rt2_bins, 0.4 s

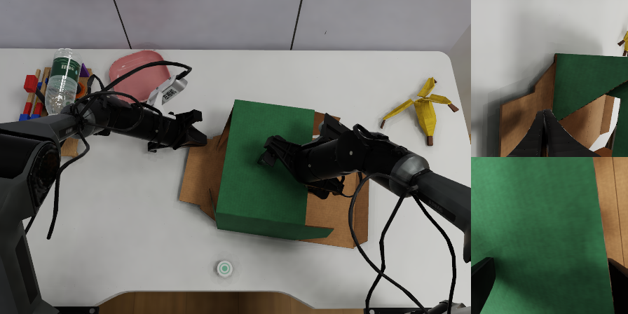R 283 -99 111, 19 41 -89, -38 -81 -45, 92. L 382 65 43, 8 -74 -66, 8 -66 75, 0. Camera -5 2 856, 39 -1 -92, 0 -100 1

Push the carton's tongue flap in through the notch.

0 128 128 128 128 128 128 34 107 150 128 145 129 108 255
